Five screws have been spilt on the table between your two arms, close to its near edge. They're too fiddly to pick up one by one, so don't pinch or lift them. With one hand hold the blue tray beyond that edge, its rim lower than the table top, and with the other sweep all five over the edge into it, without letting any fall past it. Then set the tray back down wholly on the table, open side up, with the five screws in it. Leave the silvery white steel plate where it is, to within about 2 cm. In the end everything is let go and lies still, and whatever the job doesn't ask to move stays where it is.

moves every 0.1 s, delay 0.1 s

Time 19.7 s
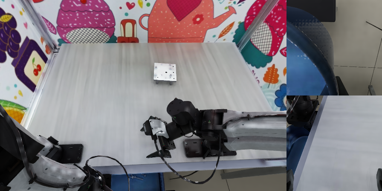C558 R507637287420556478478506597097 L467679253508600501400508494003

R520449527504492508500
R525436528507492509500
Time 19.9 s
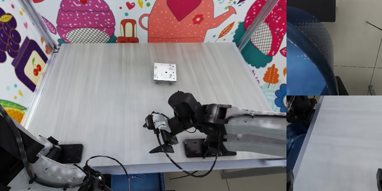C558 R513635292424562478481513597097 L467679253508600501400508494003

R523427521511489512500
R515435512513487514500
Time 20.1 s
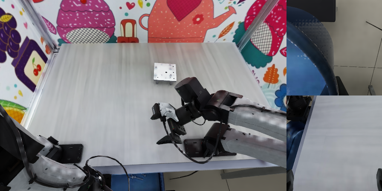C558 R517629296426563477483515597097 L467679253508600501400508494003

R508446510514488515500
R501464504512490513500
